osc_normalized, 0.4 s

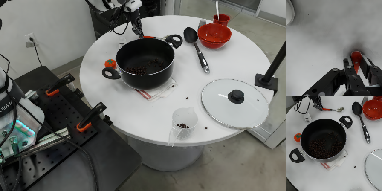R 708 210 15, 19 -26 -95, 80 60 0, 16. Camera 54 -478 589, 45 48 -75, 70 -71 -4

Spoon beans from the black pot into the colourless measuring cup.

[-0.263, -0.095, 0.382, 0.003, 0.402, 0.069, 1.00]
